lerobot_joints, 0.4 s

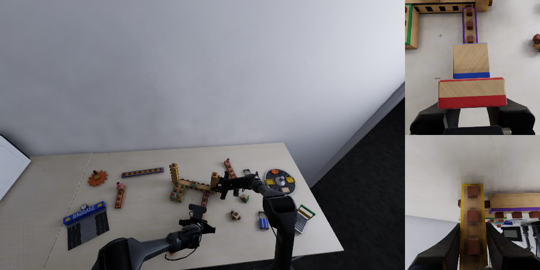R joints 5 125 -72 75 51 56, 421 -97 68, 21 78 -60, -97 26 0, 31. L joints -66 103 -57 38 35 -80, 229 -7 83, 48 -14 -87, -26 -97 2, 31. Camera -40 7 971, 69 -4 -72, -3 -100 2
{"right_j1.pos": 5.4, "right_j2.pos": 124.6, "right_j3.pos": -71.8, "right_j4.pos": 74.6, "right_j5.pos": 50.9, "right_j6.pos": 56.1, "right_grip.pos": 31, "left_j1.pos": -65.5, "left_j2.pos": 102.8, "left_j3.pos": -56.8, "left_j4.pos": 38.1, "left_j5.pos": 34.5, "left_j6.pos": -80.1, "left_grip.pos": 31}

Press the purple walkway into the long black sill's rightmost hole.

{"right_j1.pos": 5.4, "right_j2.pos": 124.6, "right_j3.pos": -71.8, "right_j4.pos": 74.7, "right_j5.pos": 50.9, "right_j6.pos": 56.1, "right_grip.pos": 19, "left_j1.pos": -63.9, "left_j2.pos": 103.8, "left_j3.pos": -57.5, "left_j4.pos": 38.1, "left_j5.pos": 33.9, "left_j6.pos": -78.9, "left_grip.pos": 18}
